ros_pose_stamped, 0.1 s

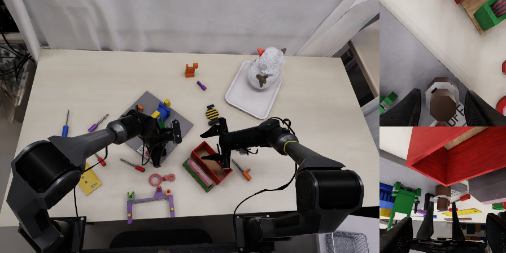R 257 -137 122, 4 73 -68, -100 -1 -7, 68. L 269 8 62, 1 -25 -97, -100 -8 1, 40. Camera -3 0 859, 41 -11 -91, -2 -99 11
right_pose: {position: {x: 0.2566, y: -0.1375, z: 0.1218}, orientation: {x: -0.661, y: 0.635, z: 0.260, w: 0.303}}
right_gripper: {position: 0.0684}
left_pose: {position: {x: 0.2686, y: 0.0077, z: 0.0622}, orientation: {x: 0.730, y: -0.671, z: 0.091, w: 0.089}}
left_gripper: {position: 0.0403}

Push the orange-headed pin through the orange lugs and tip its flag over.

right_pose: {position: {x: 0.2568, y: -0.1373, z: 0.1219}, orientation: {x: -0.662, y: 0.635, z: 0.260, w: 0.302}}
right_gripper: {position: 0.0688}
left_pose: {position: {x: 0.2694, y: 0.0070, z: 0.0650}, orientation: {x: 0.731, y: -0.670, z: 0.095, w: 0.090}}
left_gripper: {position: 0.0404}
